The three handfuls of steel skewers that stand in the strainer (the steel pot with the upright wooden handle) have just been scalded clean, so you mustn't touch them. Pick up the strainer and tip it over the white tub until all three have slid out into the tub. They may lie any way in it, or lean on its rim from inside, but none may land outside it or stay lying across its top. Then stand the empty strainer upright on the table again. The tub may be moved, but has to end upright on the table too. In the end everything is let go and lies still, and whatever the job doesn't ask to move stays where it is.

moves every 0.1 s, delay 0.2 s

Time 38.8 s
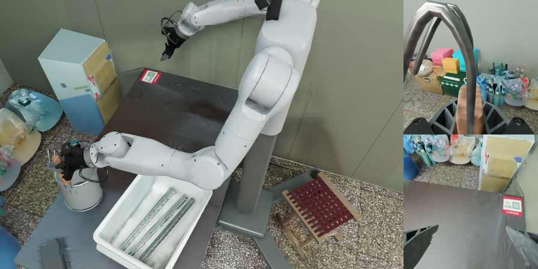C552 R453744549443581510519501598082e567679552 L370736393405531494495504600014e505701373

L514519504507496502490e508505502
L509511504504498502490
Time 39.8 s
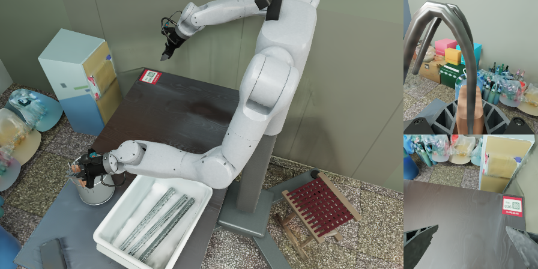C552 R453744549443581510519501598082e567679552 L379750395406532491487491599014e511705376

L499498501
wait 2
L500505500
L500511500501500499490
L501516500501499498490
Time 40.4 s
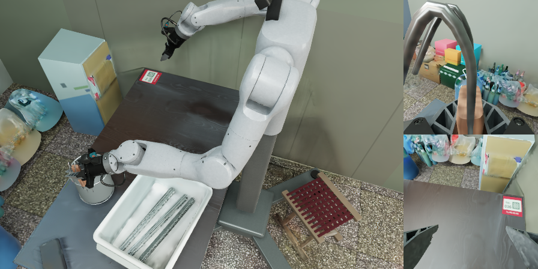C552 R453744549443581510519501598082e567679552 L378749395405531491487490599014e510705376

L501515502502500498490
L501510502
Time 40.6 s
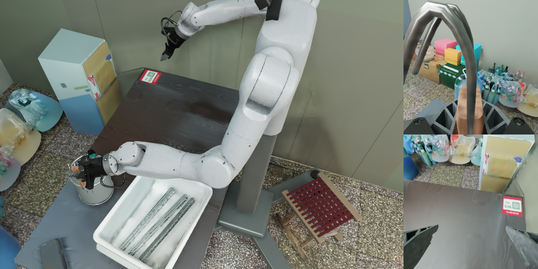C552 R453744549443581510519501598082e567679552 L378750395405531491487490599014e510705376

L501507500
L501504500500500499519
